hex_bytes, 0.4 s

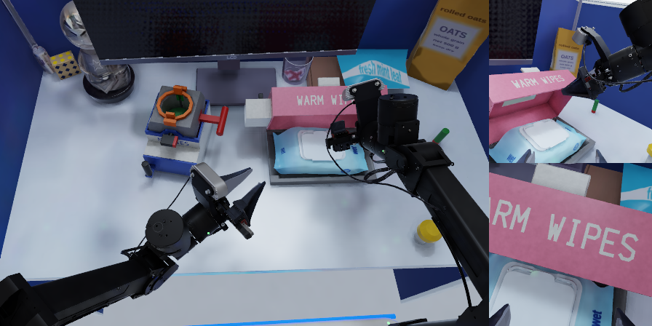R 246 668 451, -16 66 73, 96 -5 26, 70. L 30 630 296, 76 -11 65, 61 -25 -75, 41. Camera 851, 2 89 46, 100 -2 0

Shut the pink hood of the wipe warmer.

9FE74486F6B272E98F3338248147FB80F8247F6861
